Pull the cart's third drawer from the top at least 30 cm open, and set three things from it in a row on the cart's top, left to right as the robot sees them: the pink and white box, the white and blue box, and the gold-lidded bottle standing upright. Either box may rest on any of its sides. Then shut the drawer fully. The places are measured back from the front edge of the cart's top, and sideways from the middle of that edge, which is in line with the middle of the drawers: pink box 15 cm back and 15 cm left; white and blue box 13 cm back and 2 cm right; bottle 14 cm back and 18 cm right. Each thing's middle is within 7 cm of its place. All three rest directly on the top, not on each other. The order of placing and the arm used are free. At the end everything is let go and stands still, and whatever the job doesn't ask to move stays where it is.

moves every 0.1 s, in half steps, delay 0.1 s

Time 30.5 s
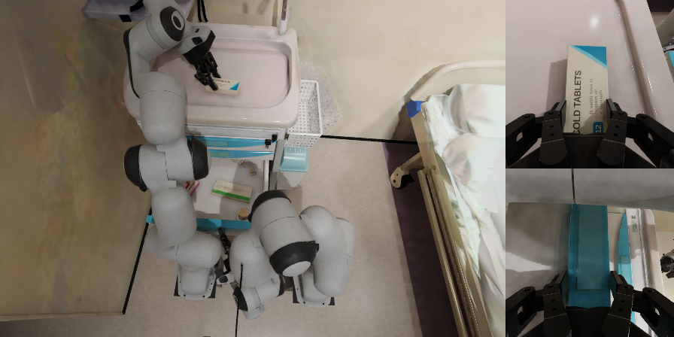C563 R476772317456492589500400491049e525664288 L473687432549586483483490402044e452656329

R493502473 L478496482500500504526
R493502473 L478496482500500504526
R493502473 L478496482500498504526
R493502473 L480494482500498504519
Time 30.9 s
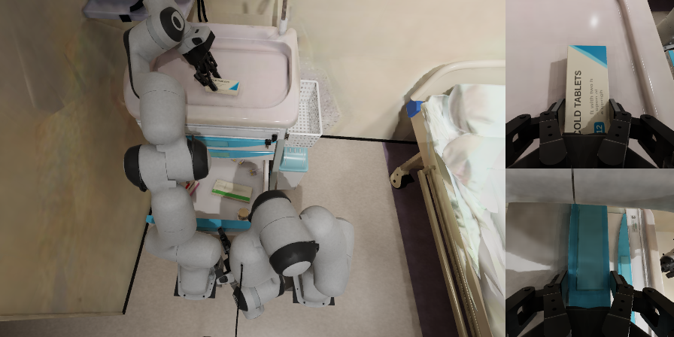C563 R476772317456492589500400491049e525664288 L473688432548586483483490402055e452655329

R493502473 L486486483500498502510
R493502473 L491482487
R493502473 L497486492
R493502473 L503494494
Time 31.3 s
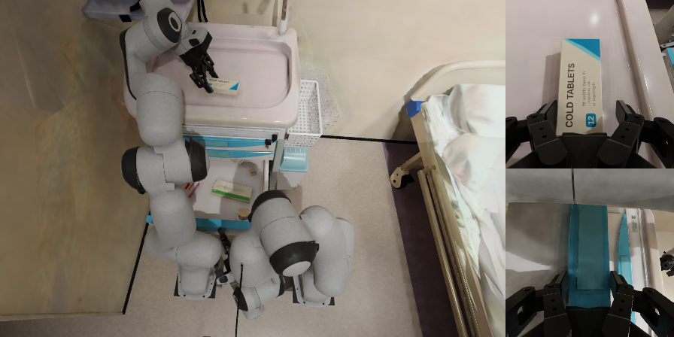C563 R476772317456492589500400491049e525664288 L470686430548586484484491402069e451654327

R493502473 L504502498
R493502473 L504504500
R492502475 L502504502
R492502475
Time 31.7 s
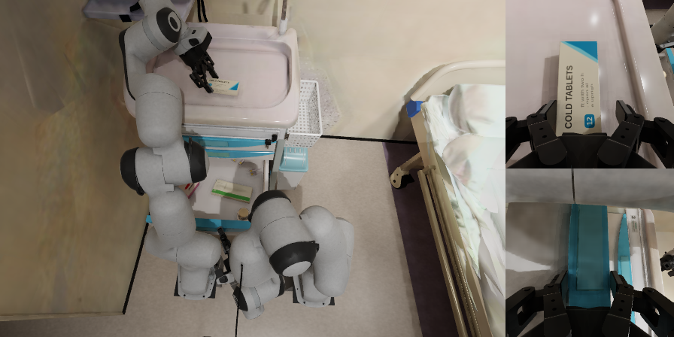C563 R476772317456492589500400491049e525664288 L470686430548586484484490402069e451654326

R492502475
R492502475
R493502473
R493502473
R492502475
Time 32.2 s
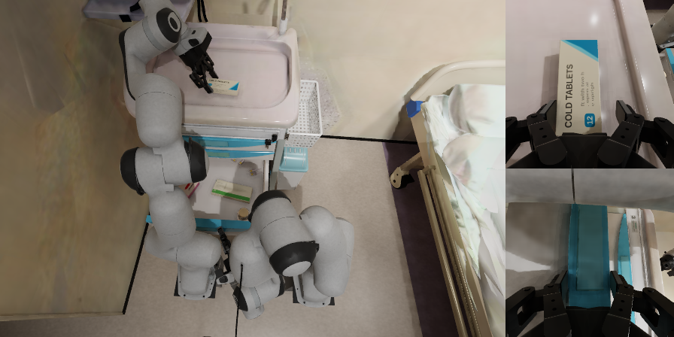C563 R476772317456492589500400491049e525664288 L470687430548586483484490402069e451654326

R492502475
R492502475 L502496502
R492502475 L502496502
R492502475 L502496502
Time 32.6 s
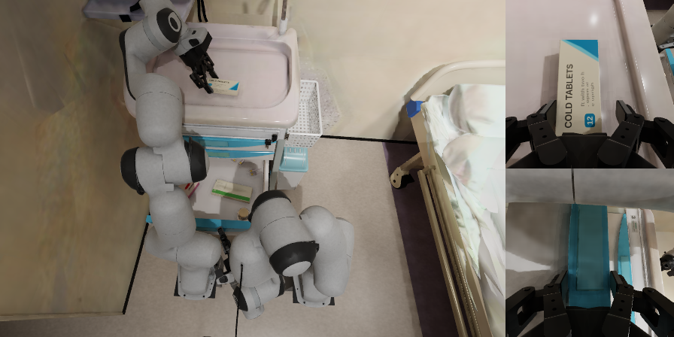C563 R476772317456492589500400491049e525664288 L470687430548586483484489402069e451654326

R492502475
R492502475
R492502475
R492502475
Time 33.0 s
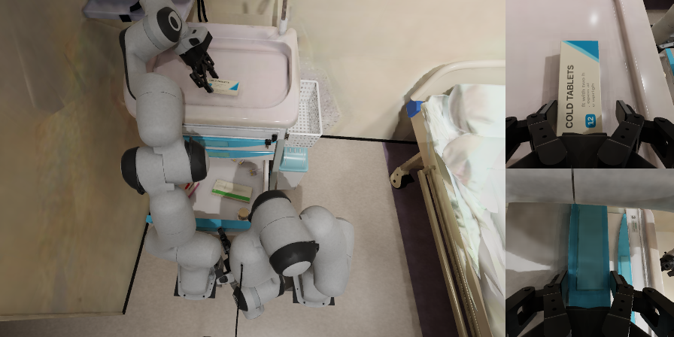C563 R476772317456492589500400491049e525664288 L470686430547586483484490402069e451654327

R492502475
R492502475 L500480496500500500508
R492502475 L499462492500500500508
R492502475 L502442474502506500507
R492502475 L506430456502512498500
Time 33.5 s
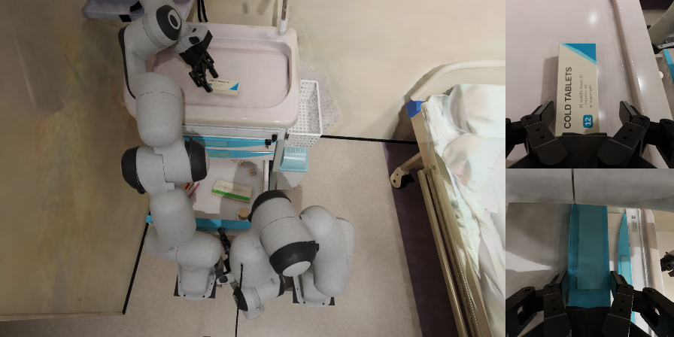C563 R476772317456492589500400491049e525664288 L470684429547587482484489402078e451654327

R492502475 L514446435504518498500
R492502475 L518462419506524499500
R492502475 L519480405506530499500
R492502475 L520494395506534499500
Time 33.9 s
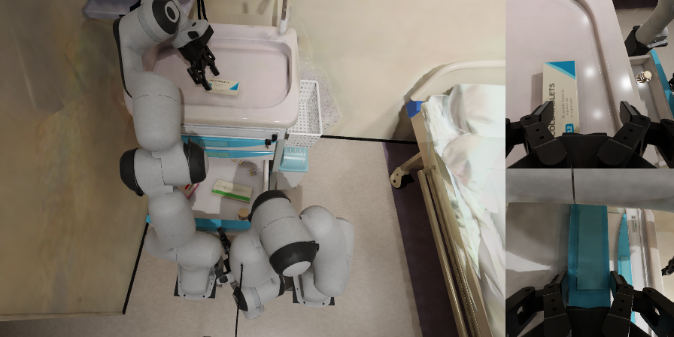C563 R476772317456492589500400491049e525664288 L472675420545587479475490404078e451653323

R492502475 L521502387506536499500
R492502475 L521506383508536499500
R492502475 L520508379508538499500
R492502475 L520510377508538497500
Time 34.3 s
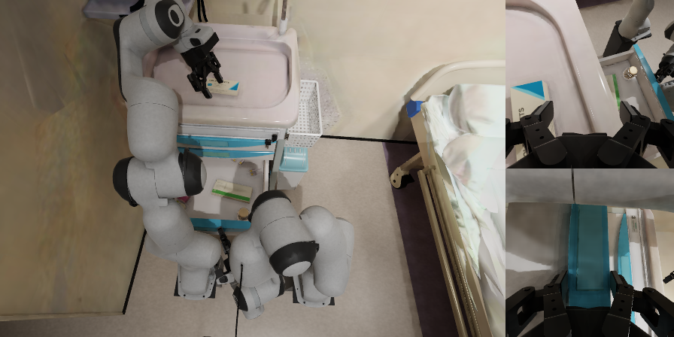C563 R476772317456492589500400491049e525664288 L476673407540588474460492409078e450649313

R492502475 L520514377508538497500
R492502475 L520520379508538497500
R492502475 L519530381508538499500
R492502475 L519538381508540499500
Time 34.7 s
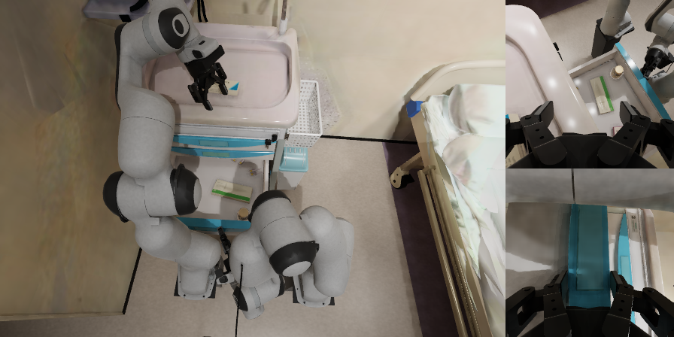C563 R476772317456492589500400491049e525664288 L479672394537588471447494415078e449647303

R492502475 L521548385508540499500
R492502475 L521554387508540499500
R492502475 L520564395508540499500
R492502475 L519572401510538497500
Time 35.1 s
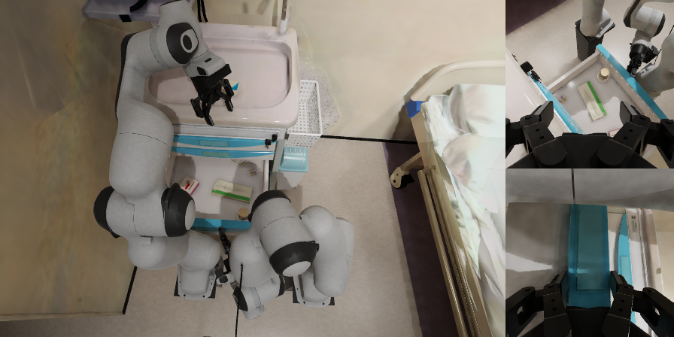C563 R476772317456492589500400491049e525664288 L482676378530589464431494428078e447646290

R492502475 L519582409512538497500
R492502475 L518590415512536497500
R492502475 L518598421512536497500
R492502475 L517602425512536497500
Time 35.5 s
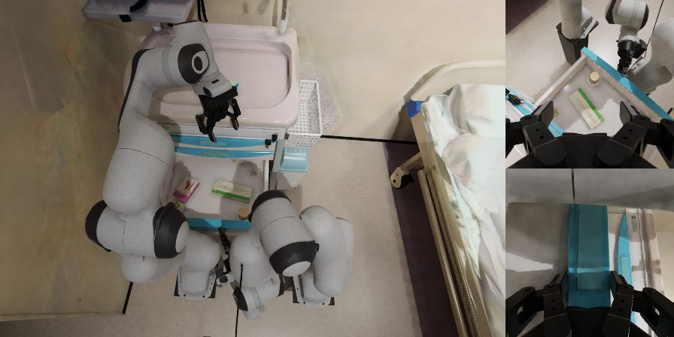C563 R476772317456492589500400491049e525664288 L485683368524589462421495438078e445647282

R492502475 L517606431514534497500
R492502475 L516608435514534497500
R492502475 L514610437512532497500
R492502475 L512610439512532497500
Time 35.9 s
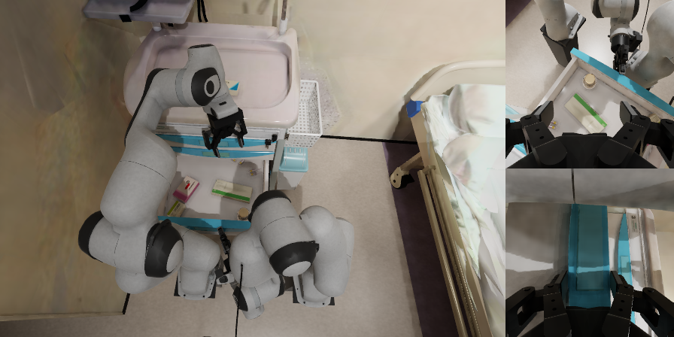C563 R476772317456492589500400491049e525664288 L489695360519590460413496451078e442648275

R492502475 L512612441512532497500
R492502475 L512612441512534497500
R492502475 L512610441512534497500
R492502475 L512610441512534497500
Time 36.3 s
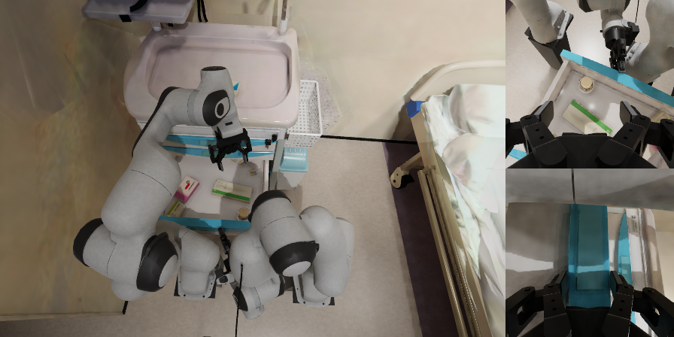C563 R476772317456492589500400491049e525664288 L492708353513591460407497463078e440649269

R492502475 L511610443515532495500
R492502475 L511610443515532495500
R492502475 L509610443512532497500
R492502475 L509610443512534497500
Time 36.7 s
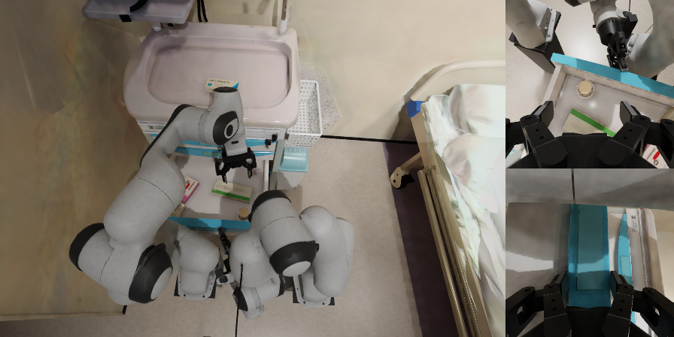C563 R476772317456492589500400491049e525664288 L495722346508591460403498477078e438651266

R492502475 L509610443512534497500
R492502475 L509610445512534497500
R492502475 L507610446512532497500
R492502475 L505610448513532495500
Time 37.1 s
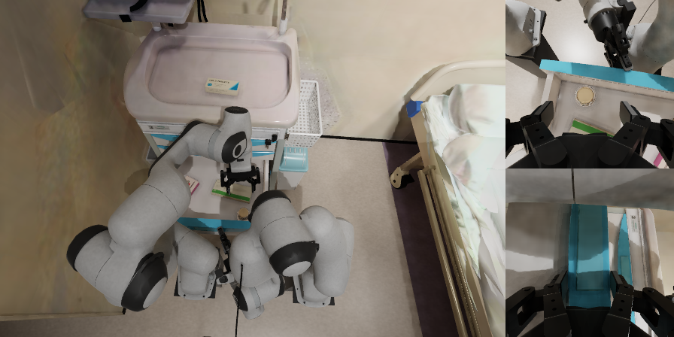C563 R476772317456492589500400491049e525664288 L498735339502592461401498490078e436652264

R492502475 L502612456511526495500
R492502475 L499610464511522495500
R492502475 L496588474509516495500
R492502475 L496580480507512495500
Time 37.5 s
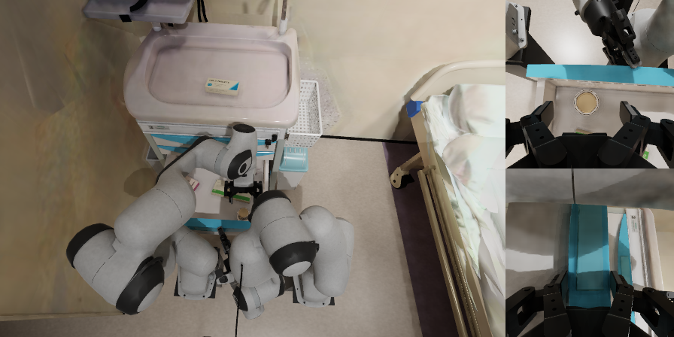C563 R476772317456492589500400491049e525664288 L499746335499593464400498498078e435652264

R492502475 L497572486505510494500
R492502475 L499570488505508494500
R492502475 L499566486505508494500
R492502475 L501556486502508496500
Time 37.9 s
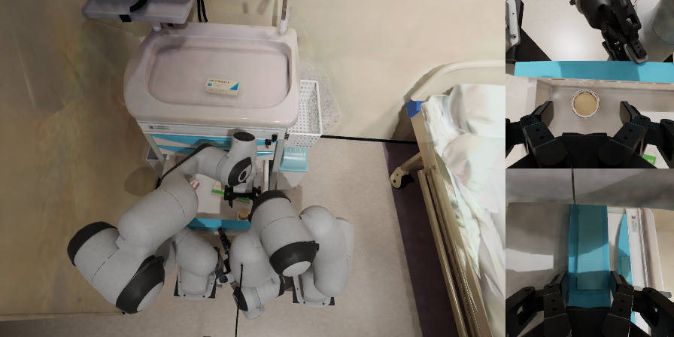C563 R476772317456492589500400491049e525664288 L499754334498594465400498500078e436652265

R492502475 L501550486503508494500
R492502475 L501546486503508494500
R492502475 L501544486503506494500
R492502475 L501544486503506494500
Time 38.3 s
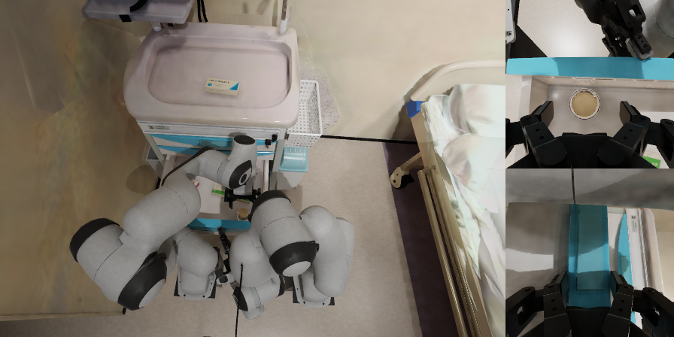C563 R476772317456492589500400491049e525664288 L498758334498594465400498501078e437651266

R492502475 L504546484503506494500
R492502475 L504544484503506494500
R492502475 L504538484503506494500
R492502475 L502532484501506494500
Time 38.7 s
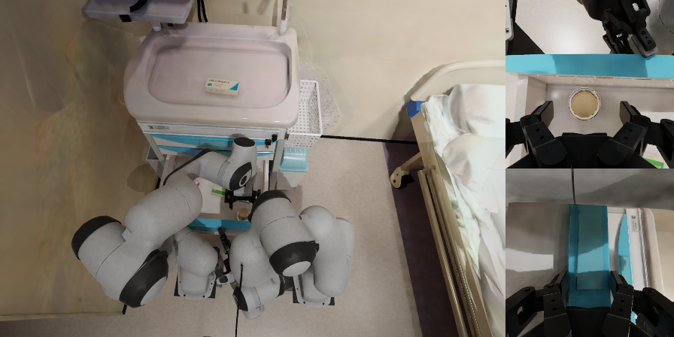C563 R476772317456492589500400491049e525664288 L499761334498594465400498500078e437650267

R492502475 L502526484501506494500
R492502475 L501524486503506494500
R492502475 L501524486503506494500
R492502475 L501524486503506494500
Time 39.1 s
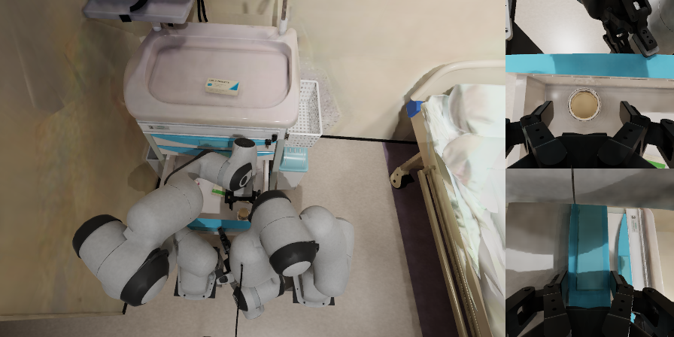C563 R476772317456492589500400491049e525664288 L499761334498594465400498501078e438650268

R492502475 L501520486503506494500
R492502475 L499514488
R492502475 L499506494
R492502475
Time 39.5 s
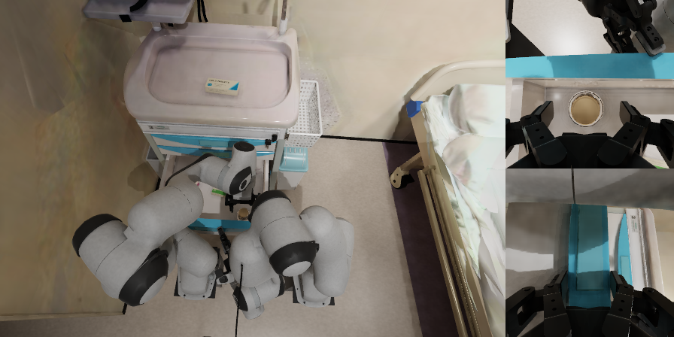C563 R476772317456492589500400491049e525664288 L499765333499594466400500504078e437650268

R492502475 L500494500
R492502475 L500494502
R492502475 L500496500
R492502475
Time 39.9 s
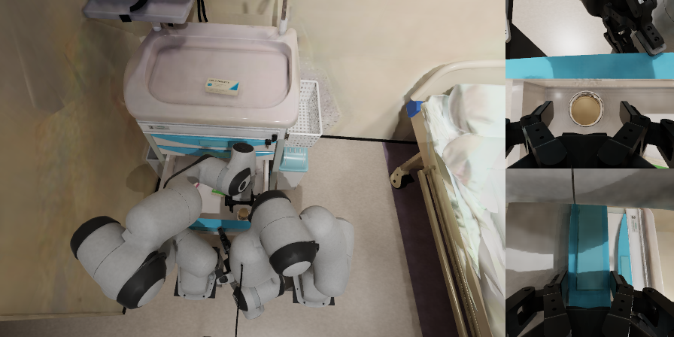C563 R476772317456492589500400491049e525664288 L499764333499594467400501504078e436651267

R492502475
R492502475
R492502475
R492502475 L500514500
R492502475 L500528500498498502500
R492502475 L502546502
R492502475 L504558504
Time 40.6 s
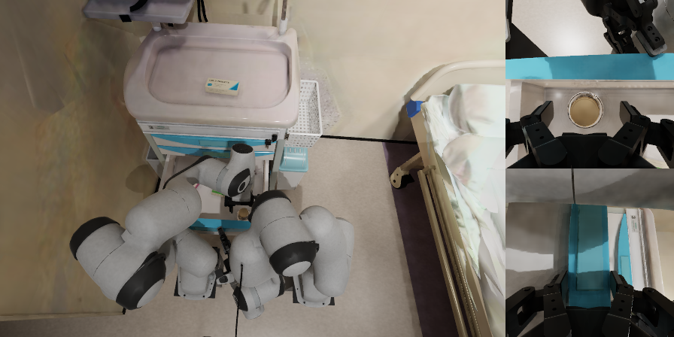C563 R476772317456492589500400491049e525664288 L498766332500594467400501503078e436651267

R492502475 L504550504
R492502475 L506546505496502504500
R492502475 L506542505
R492502475 L507538507
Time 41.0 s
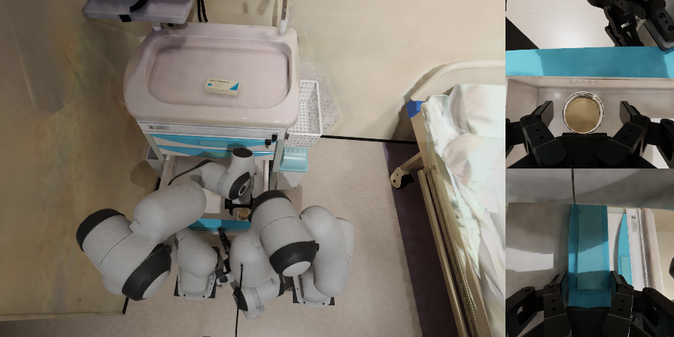C563 R476772317456492589500400491049e525664288 L498773332499594466400500502078e439649272

R492502475 L508536505
R492502475 L506532505
R492502475 L506530505
R492502475 L506528505
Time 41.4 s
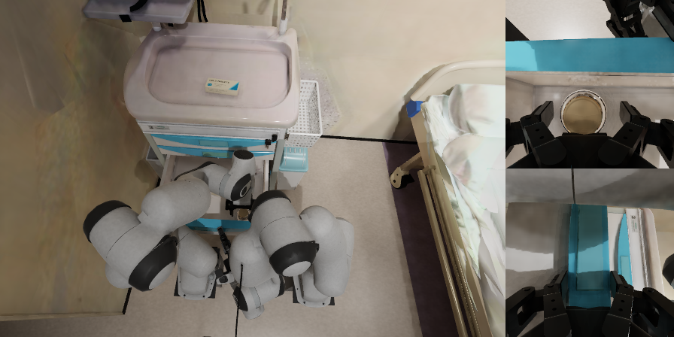C563 R476772317456492589500400491049e525664288 L498777333499594466400500503078e442648275

R492502475 L506528505
R492502475 L506522505
R492502475 L506516503
R492502475 L506512503
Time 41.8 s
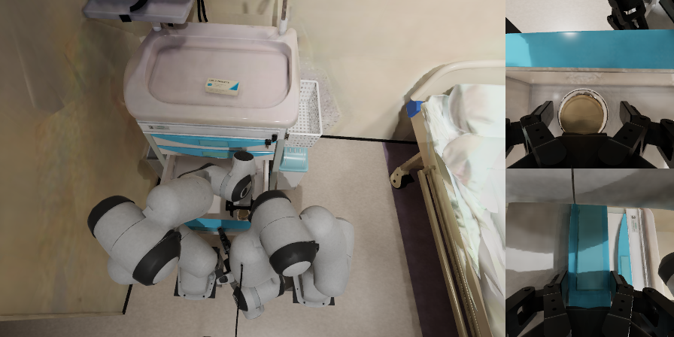C563 R476772317456492589500400491049e525664288 L498779333499594466400499502078e444647278

R492502475 L506508503
R492502475 L506506503
R492502475 L506506505
R492502475 L506506503
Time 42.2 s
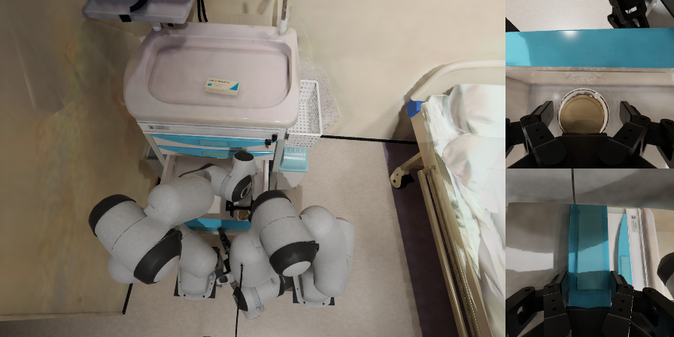C563 R476772317456492589500400491049e525664288 L499780333499594466400500503078e444647278

R492502475 L504506502498500500460
R492502475 L504504502498500500460
R492502475 L504502502500500500460
R492502475 L504500504500500500460
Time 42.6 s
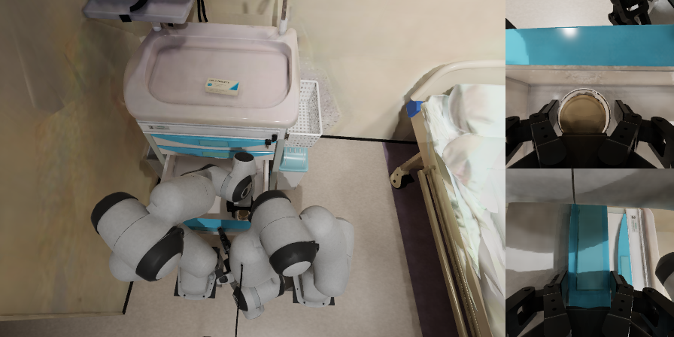C563 R476772317456492589500400491049e525664288 L499781333499594465400500503056e445647280

R492502475 L504498504500500500460
R492502475 L502498502500500500460
R492502475 L502498502500500500460
R492502475 L500498500500500500460
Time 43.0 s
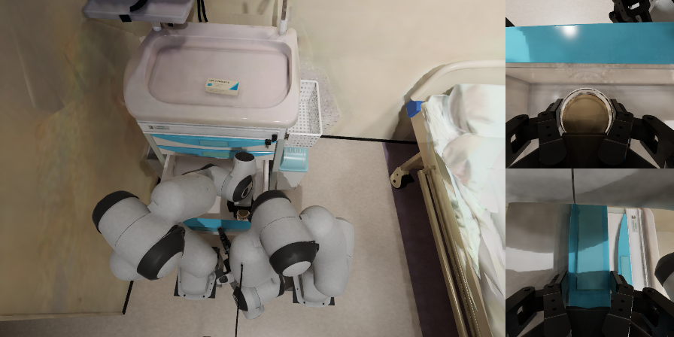C563 R476772317456492589500400491049e525664288 L499781333499594465400500503053e445647280

R492502475
R492502475
R492502475
R492502475
R492502475
R492502475
R492502475
R492502475 L498478500
R492502475 L498458500
R492502475 L498416500
R492502475 L496380502
R492502475 L494354520502488502490
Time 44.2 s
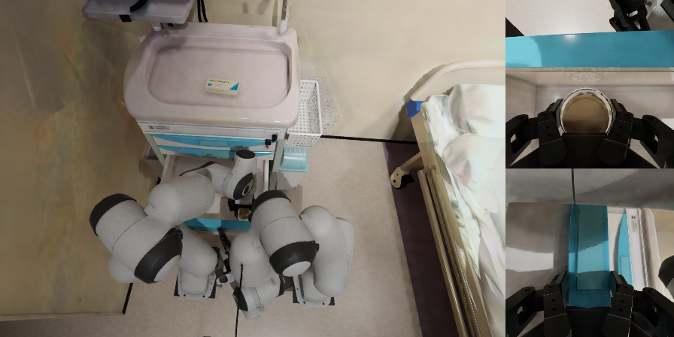C563 R476772317456492589500400491049e525664288 L501774333499593463400501504053e443648276

R492502475 L493340535504478504490
R492502475 L489338551506470505490
R492502475 L488340559503464506490
R492502475 L488344565501462506490
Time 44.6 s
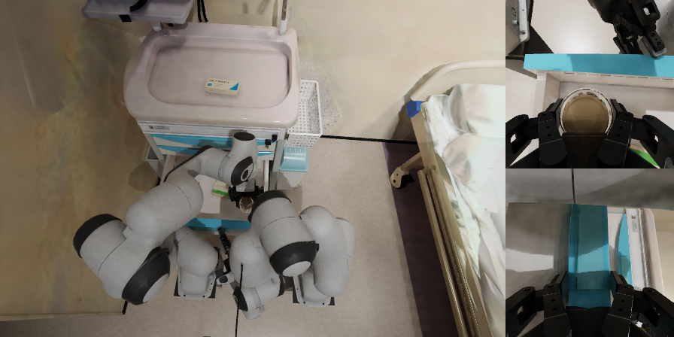C563 R476772317456492589500400491049e525664288 L503750339505593465400503493053e438650267

R492502475 L488348565499462508490
R492502475 L490350567499460508490
R492502475 L490350567499460510490
R492502475 L491350569497460510490
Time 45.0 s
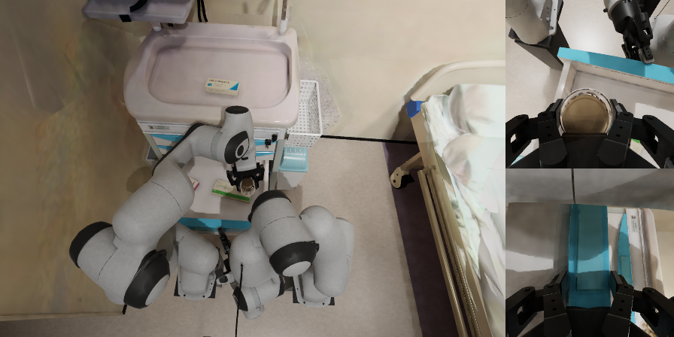C563 R476772317456492589500400491049e525664288 L504730346511594467403504477053e438651266

R492502475 L493352570495460510490
R492502475 L497352574495460508490
R492502475 L499352574493460507490
R492502475 L503354579493458507490
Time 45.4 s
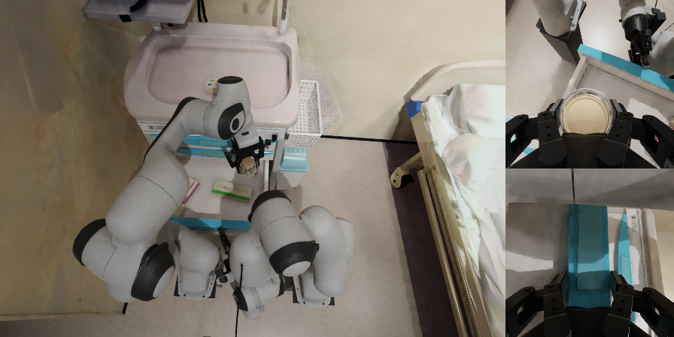C563 R476772317456492589500400491049e525664288 L504708356516594471408503460053e440650269

R492502475 L504354581491456505490
R492502475 L505366593491456505490
R492502475 L504376603491454505490
R492502475 L504402605491458505490
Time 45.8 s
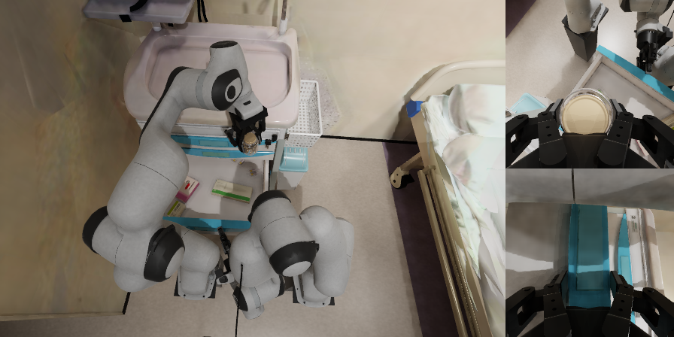C563 R476772317456492589500400491049e525664288 L506685368523594475420503441053e445647278

R492502475 L502422605491460505490
R492502475 L502442603491462505490
R492502475 L502452603491464505490
R492502475 L500462602491464505490
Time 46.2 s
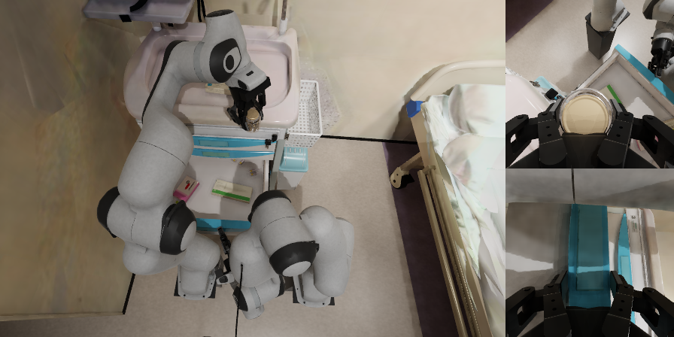C563 R476772317456492589500400491049e525664288 L508676383527594478431503428053e450646291

R492502475 L500470602494466503490
R492502475 L500478604494466503490
R492502475 L498484604494466503490
R492502475 L498490606496466504490
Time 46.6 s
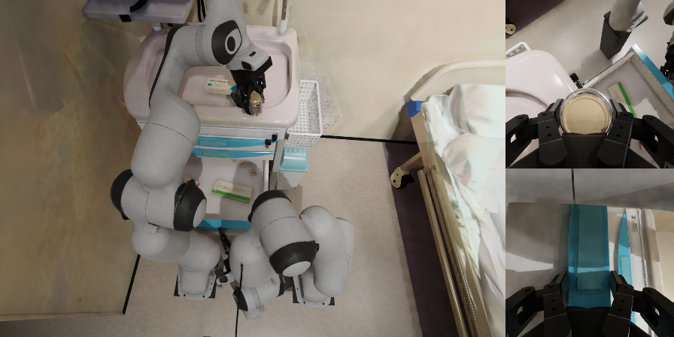C563 R476772317456492589500400491049e525664288 L509673395529594480440502420053e454647301

R492502475 L500494608496466504490
R492502475 L501496611496466504490
R492502475 L503496613498466502490
R492502475 L503496615500466502490
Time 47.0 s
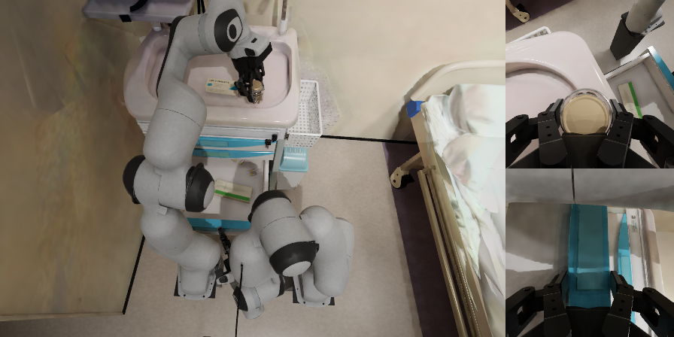C563 R476772317456492589500400491049e525664288 L510674409531593483451500413053e457649313

R492502475 L503496617500466502490
R492502475 L501504613500468502490
R492502475 L500512604500472502490
R492502475 L498514580500476504490
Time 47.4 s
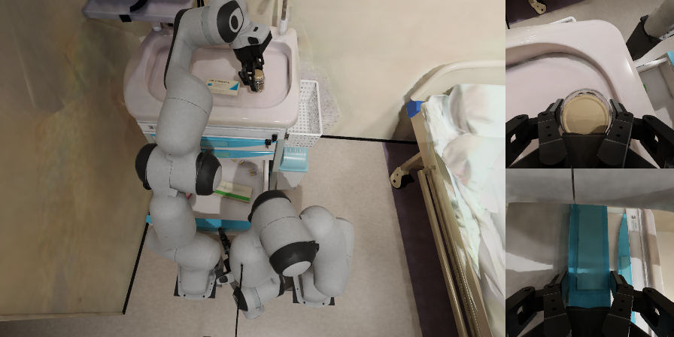C563 R476772317456492589500400491049e525664288 L512676424534593486464500407053e461654325

R492502475 L496522560500482504490
R492502475 L496524542502486502490
R492502475 L493524531502488502490
R492502475 L490522523502490502490
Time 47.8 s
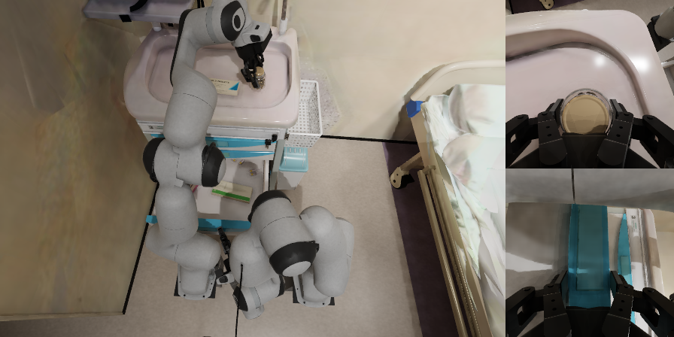C563 R476772317456492589500400491049e525664288 L513680431534593487467499405053e462657331

R492502475 L488518517502490502490
R492502475 L487518511502492502490
R492502475 L487518509502492502490
R492502475 L487520507502492502490
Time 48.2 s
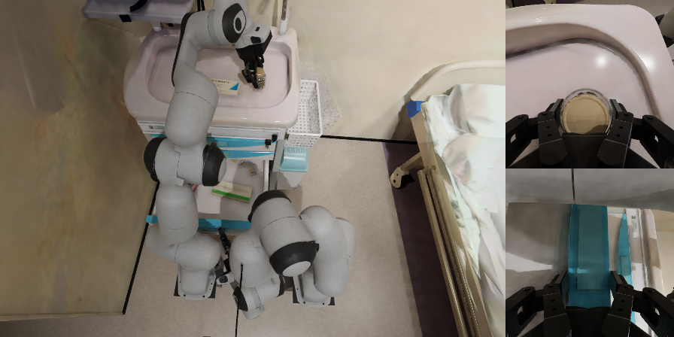C563 R476772317456492589500400491049e525664288 L513683432534593488468499405053e462658331

R492502475 L486520503502494502490
R492502475 L486518501502494502490
R492502475 L486510499502494504490
R492502475 L486504497
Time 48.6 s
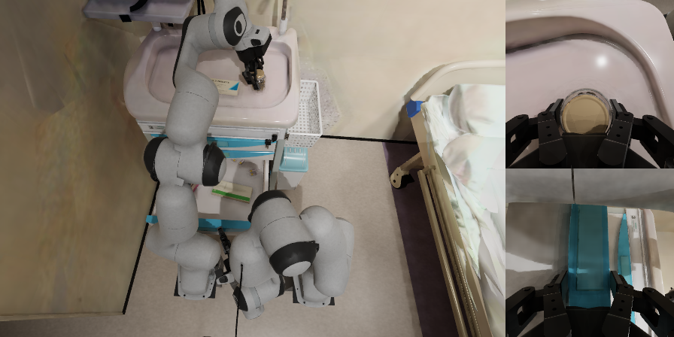C563 R476772317456492589500400491049e525664288 L513686434534593488470499405053e462658331

R492502475 L486500495502496502525
R492502475 L486500495504496502525
R492502475 L486500495504496502525
R492502475 L486500495502496502519
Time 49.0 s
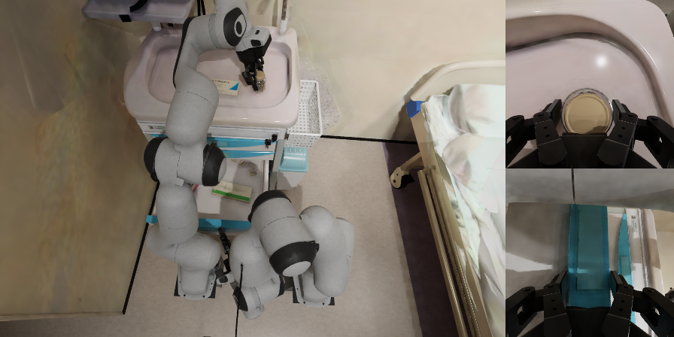C563 R476772317456492589500400491049e525664288 L513686434535593488470499405069e462658331

R492502475 L486502495502496504509
R492502475 L488502497
R492502475 L490504501
R492502475 L494504501
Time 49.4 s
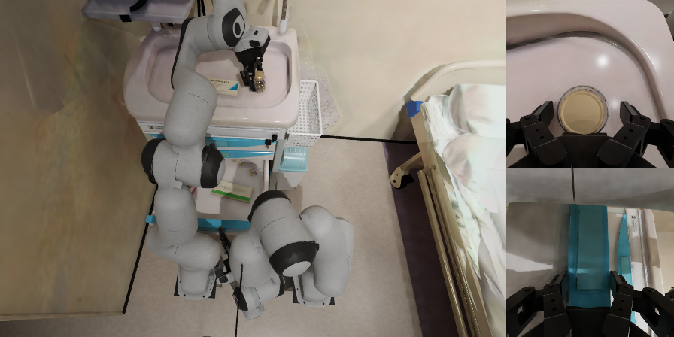C563 R476772317456492589500400491049e525664288 L512686433534593489471499404078e462656329

R492502475 L498504502
R492502475
R492502475
R492502475
